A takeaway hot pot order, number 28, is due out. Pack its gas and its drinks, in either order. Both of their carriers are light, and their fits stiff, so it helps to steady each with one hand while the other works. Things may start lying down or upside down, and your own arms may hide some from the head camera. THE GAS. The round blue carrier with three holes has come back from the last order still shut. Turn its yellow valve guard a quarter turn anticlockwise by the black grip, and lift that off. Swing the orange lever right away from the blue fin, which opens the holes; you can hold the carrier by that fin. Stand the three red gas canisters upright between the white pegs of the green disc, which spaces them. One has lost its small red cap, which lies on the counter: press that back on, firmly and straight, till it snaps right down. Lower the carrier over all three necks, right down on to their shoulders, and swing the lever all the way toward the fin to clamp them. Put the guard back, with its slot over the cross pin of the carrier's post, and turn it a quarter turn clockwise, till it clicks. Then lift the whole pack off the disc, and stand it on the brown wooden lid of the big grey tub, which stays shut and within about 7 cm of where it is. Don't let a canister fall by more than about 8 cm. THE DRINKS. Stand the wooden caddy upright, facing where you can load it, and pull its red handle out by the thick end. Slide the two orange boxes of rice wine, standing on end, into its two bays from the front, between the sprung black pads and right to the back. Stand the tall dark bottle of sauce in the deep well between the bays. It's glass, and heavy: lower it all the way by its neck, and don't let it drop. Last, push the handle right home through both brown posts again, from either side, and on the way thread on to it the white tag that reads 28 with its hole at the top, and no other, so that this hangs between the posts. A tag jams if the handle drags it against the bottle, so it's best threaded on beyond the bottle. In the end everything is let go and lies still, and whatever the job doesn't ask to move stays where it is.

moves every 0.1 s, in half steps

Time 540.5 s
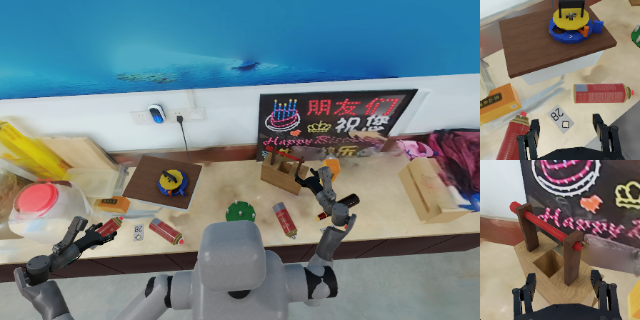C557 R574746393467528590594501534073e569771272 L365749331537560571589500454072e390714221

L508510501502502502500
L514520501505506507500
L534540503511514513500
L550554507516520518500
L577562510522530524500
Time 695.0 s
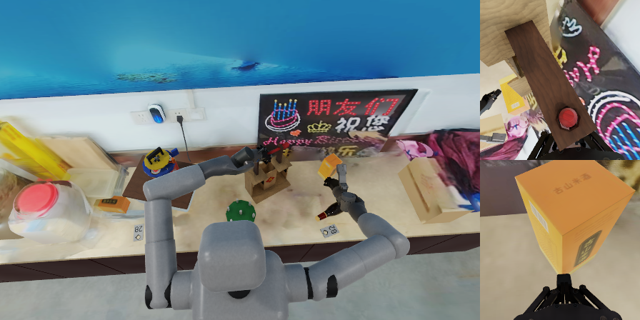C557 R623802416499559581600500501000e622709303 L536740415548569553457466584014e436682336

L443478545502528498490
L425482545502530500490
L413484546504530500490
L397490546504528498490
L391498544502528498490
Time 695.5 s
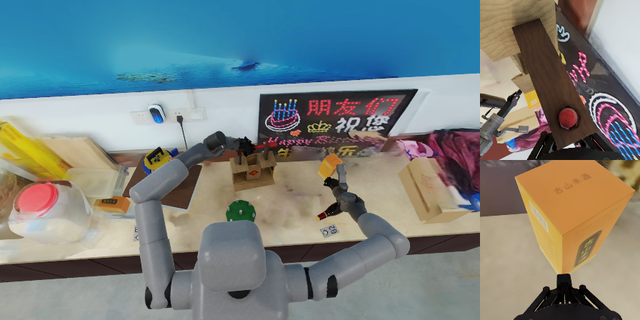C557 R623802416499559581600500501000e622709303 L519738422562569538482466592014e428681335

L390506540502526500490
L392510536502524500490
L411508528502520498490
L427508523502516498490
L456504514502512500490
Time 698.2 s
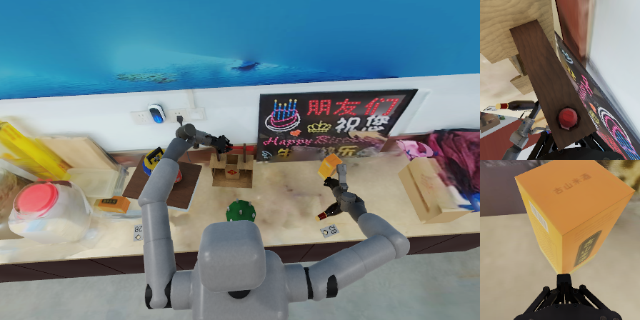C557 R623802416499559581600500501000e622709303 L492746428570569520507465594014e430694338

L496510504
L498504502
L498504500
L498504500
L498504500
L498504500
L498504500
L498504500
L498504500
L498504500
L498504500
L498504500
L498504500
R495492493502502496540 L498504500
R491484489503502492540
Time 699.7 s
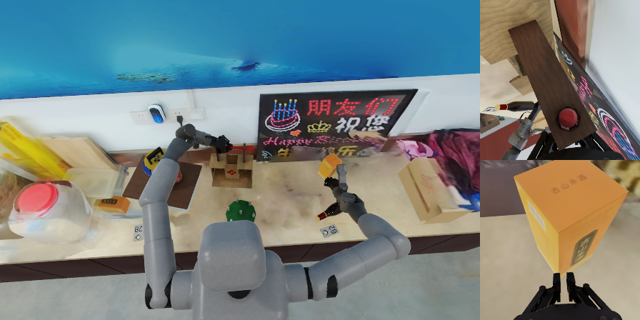C557 R624802415502558581600498499009e623708302 L492746429570569520507465593014e430695338

R480470480503510494540
R478460474501522494540
R476468482493534505531
R476476494490542515518
R479488506488546517506
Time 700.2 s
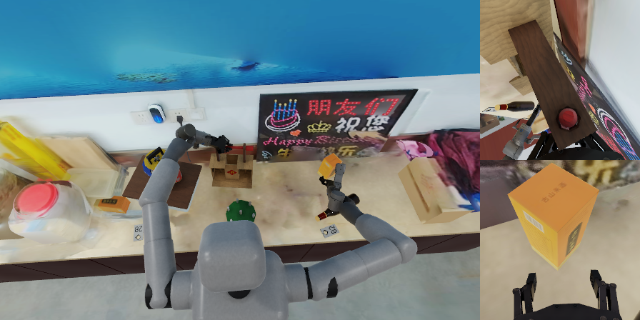C557 R622795410525563574595499468072e624706300 L492746429570569521507465593014e430695338

R479500514484550517500
R476508524487552513500
R477512530491554507500e450540580
R469520531498550498500e436554582
R463530527503548492500
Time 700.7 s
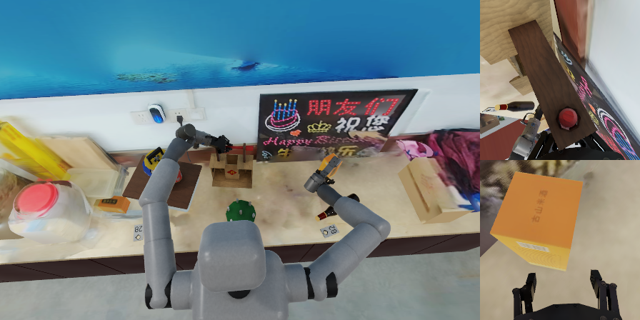C557 R618797415553569550568501427072e613713317 L492746429570569521507465593014e430695338

R462528522507536487500
R466520519512526483500
R477516510507514487500
R482514504503508490500
R494508499503504494500
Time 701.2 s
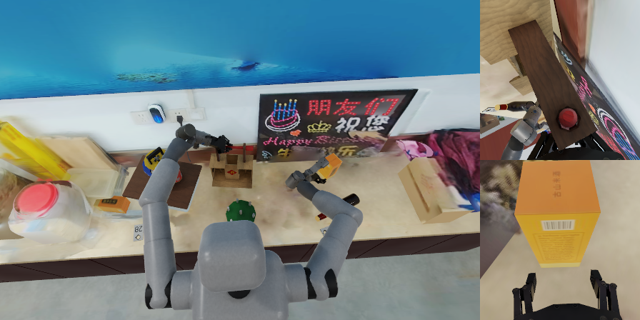C557 R613800419569559543553500415072e598720329 L492746429570569521507465593014e430695338

R494508499
R500506498
R498504498
R498504498
R498504498
R498504498
R498504498
R498504498
R498504498
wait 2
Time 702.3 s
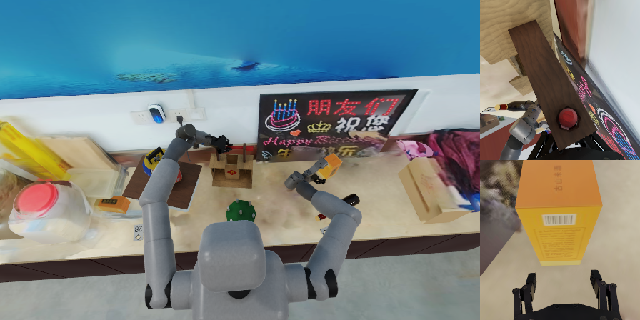C557 R612801419569558543554500416072e598721329 L492746429570569521507465593014e430695338

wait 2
R502502504
R505502507500502502500
R507502507
R505500509500504500500
R502500504
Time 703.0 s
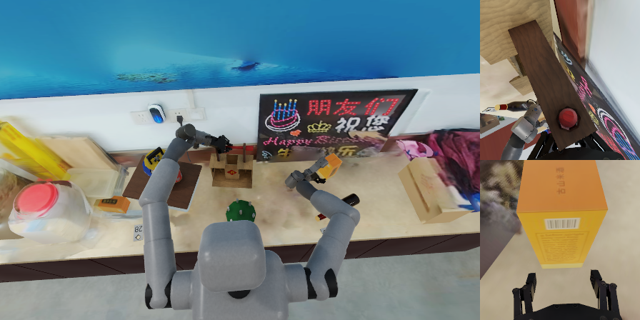C557 R613801420569558543553500415072e596722330 L492746429570569521507465593014e430695338

R502500502
hold
hold
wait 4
R508502505
R513502509
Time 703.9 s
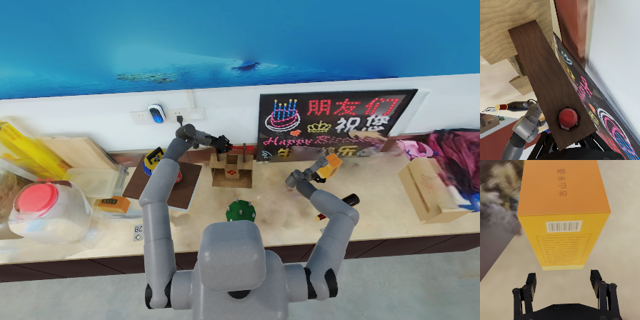C557 R614801421569559542552500415072e596722330 L492746429570569521507465593014e430695338

R521502510
R521504512
R523504512
R523504512
R519504510
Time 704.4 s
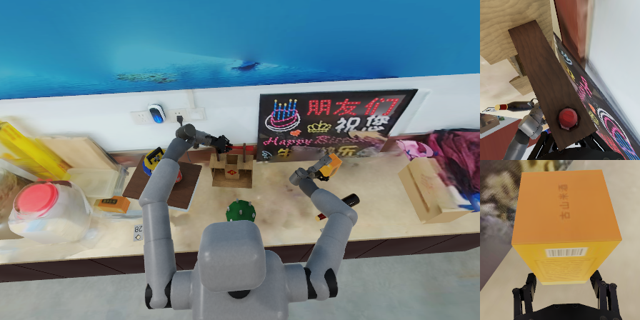C557 R619802424569559542552500415072e595723330 L492746429570569521507465593014e430695338

R515504508
R508502503
R504500500
hold
hold
hold
